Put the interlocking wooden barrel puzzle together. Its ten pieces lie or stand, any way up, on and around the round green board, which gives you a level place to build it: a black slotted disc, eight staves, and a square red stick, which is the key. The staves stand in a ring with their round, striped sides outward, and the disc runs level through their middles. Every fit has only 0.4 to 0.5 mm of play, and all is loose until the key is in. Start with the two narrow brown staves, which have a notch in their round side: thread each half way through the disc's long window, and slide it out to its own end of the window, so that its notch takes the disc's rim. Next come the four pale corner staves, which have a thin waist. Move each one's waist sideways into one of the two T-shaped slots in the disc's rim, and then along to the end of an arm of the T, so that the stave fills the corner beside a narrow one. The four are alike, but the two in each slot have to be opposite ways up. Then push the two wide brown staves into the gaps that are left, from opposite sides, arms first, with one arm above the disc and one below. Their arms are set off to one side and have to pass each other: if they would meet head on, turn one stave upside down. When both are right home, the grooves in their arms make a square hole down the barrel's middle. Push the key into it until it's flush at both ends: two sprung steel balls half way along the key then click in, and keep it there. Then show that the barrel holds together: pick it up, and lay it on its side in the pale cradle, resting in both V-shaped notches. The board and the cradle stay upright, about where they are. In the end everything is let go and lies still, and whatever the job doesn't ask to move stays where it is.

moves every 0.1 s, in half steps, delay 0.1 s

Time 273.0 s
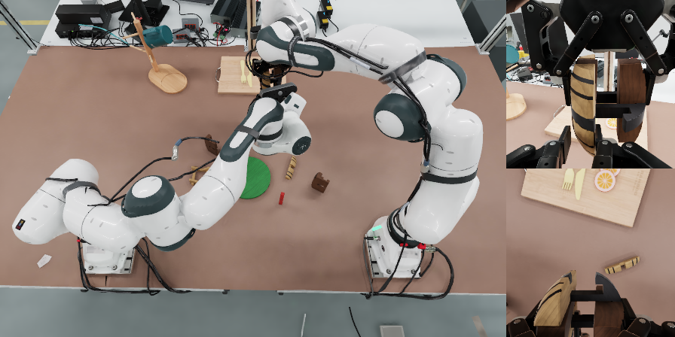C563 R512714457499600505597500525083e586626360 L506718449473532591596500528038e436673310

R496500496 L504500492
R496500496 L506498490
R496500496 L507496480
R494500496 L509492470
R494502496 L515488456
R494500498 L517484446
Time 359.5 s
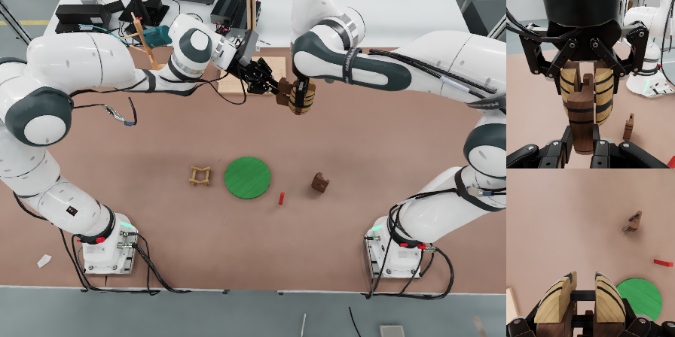C563 R533689413508600498474500403083e612608329 L516684418582552478474500403026e379615353

R502496506 L490498504
R504498506 L490498504
R504500506 L490498500
R506502506 L492498498
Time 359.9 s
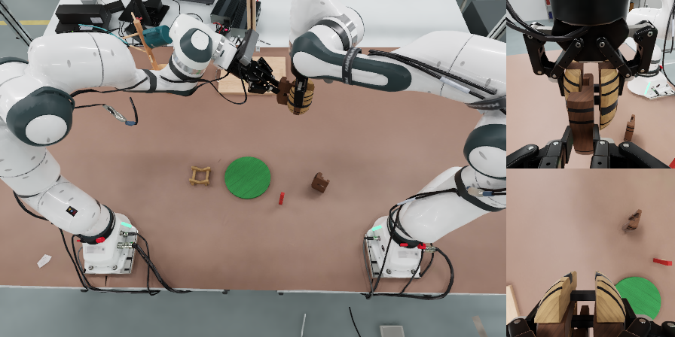C563 R533688412508600499474501403083e612608329 L516684419583552479475500403026e380615353

R506502504 L494498496
R504502502 L494498494
L494498494
L494498494
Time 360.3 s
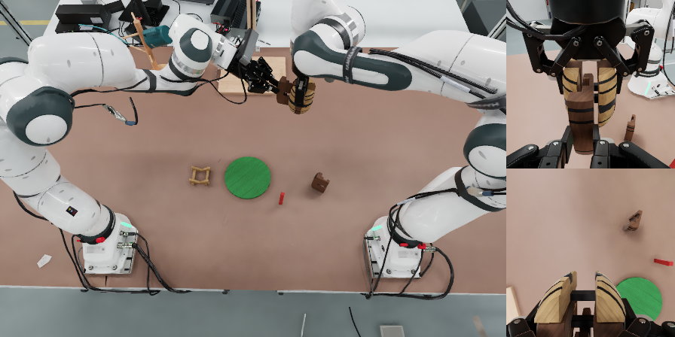C563 R534688413508600498473500404083e612608329 L516684419583552479475500403026e380615353

L494498494
R496502500 L494498494
R496502500 L494500494
R496502500 L494500496
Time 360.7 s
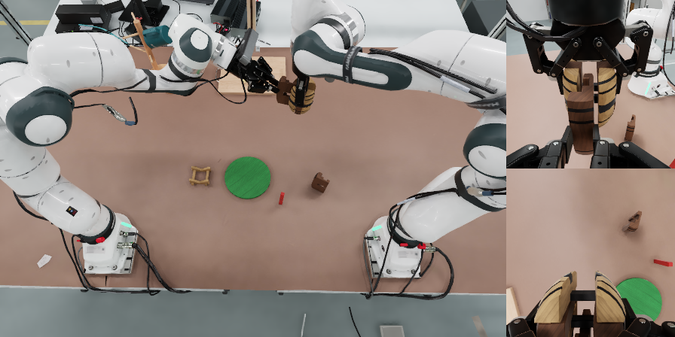C563 R534688413508600498473500404083e612608329 L515684419583552479475500403026e380615353

L496502496
hold
hold
hold
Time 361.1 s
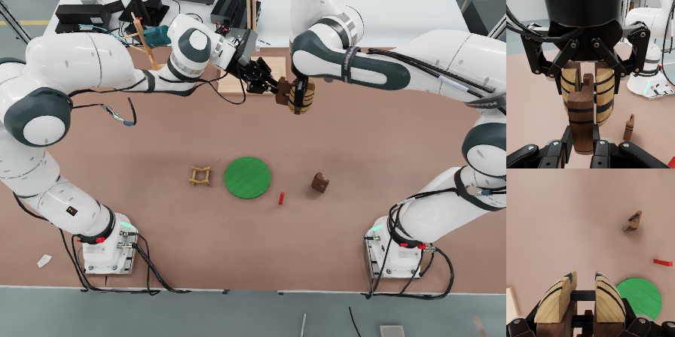C563 R533688413508600498474500404083e611608329 L515684418583552479475500403026e379614352

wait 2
L504500500
L506500500
L508500500
L510500500
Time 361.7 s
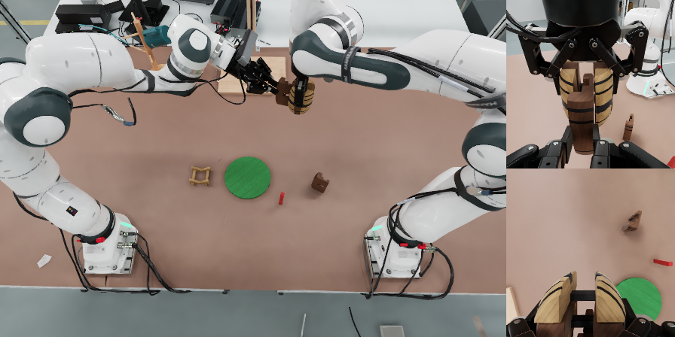C563 R533688413508600498474500404083e611608329 L515684418583552478475500403026e379614352

L514500500
L516500502
L516500502
L518500504
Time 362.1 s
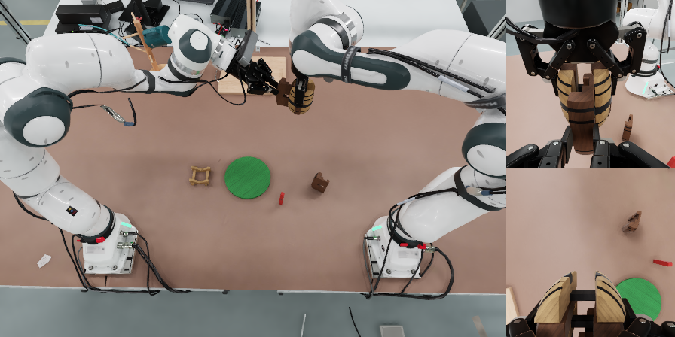C563 R533688413509600498474500403083e611608329 L515684417583552478474500403026e379614352

L518500504
L518500504
L518500504
L518500504
L516500504
L516500504
L512500506
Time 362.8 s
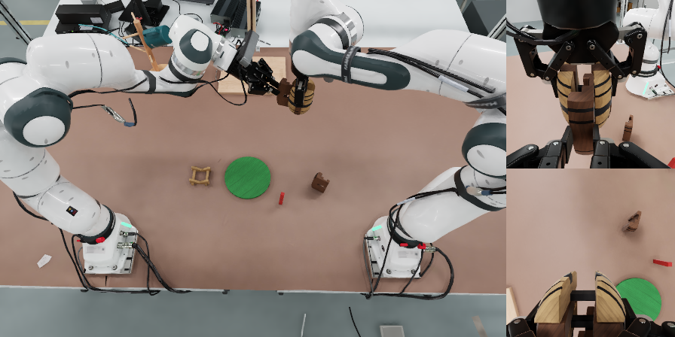C563 R533688413509600498474500403083e611608329 L516684417583552478474500403026e379614352

L508502506
L506500506
L502500504
hold
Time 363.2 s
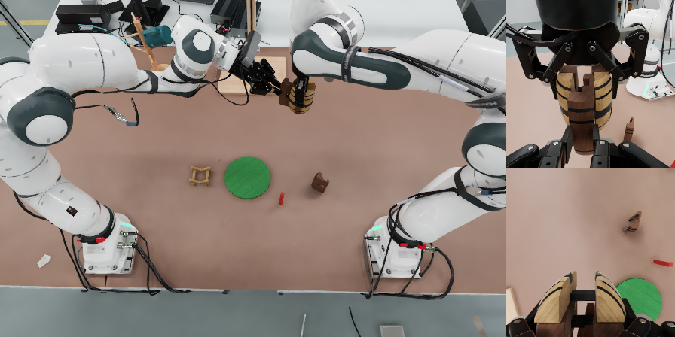C563 R534688413509600498473500404083e611608329 L518684417583551478474500403026e380615353

L496500504
L494500504
L494500504
L494500502
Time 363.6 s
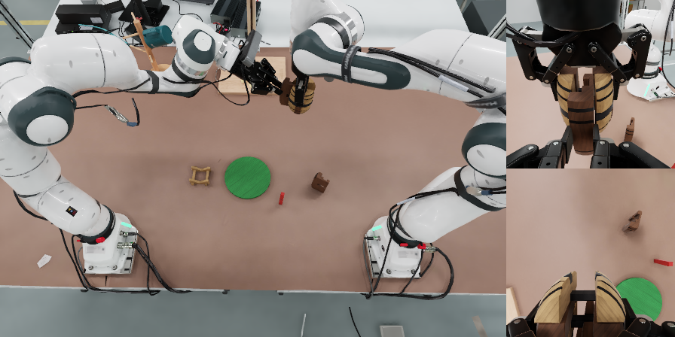C563 R533688413508600498473500404083e611608329 L518684417583551478475500403026e381615353

L496500502
L496500500
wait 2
L498500498
L500502498
L504502496
L506502494
L508502492
L508502490
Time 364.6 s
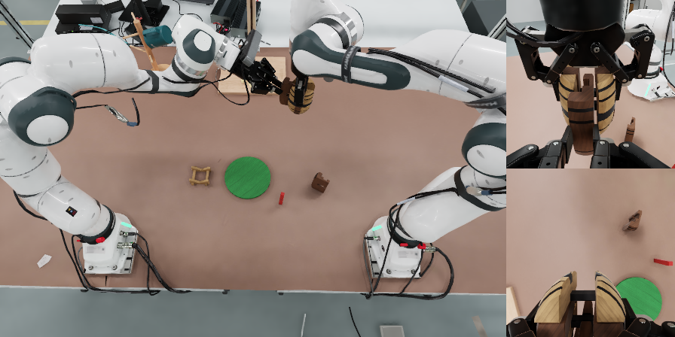C563 R533688413508600498474500404083e611608329 L518684417583552479475500403026e381615353

L510502490
L510502490
L512502490
L516502490
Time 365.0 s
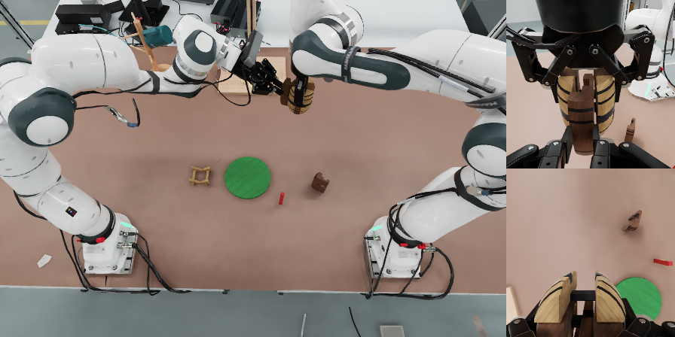C563 R533688413508600498474500403083e611608329 L519684417583552479475500403026e381615353

L516502492
L516502492
L516500494
L514500494
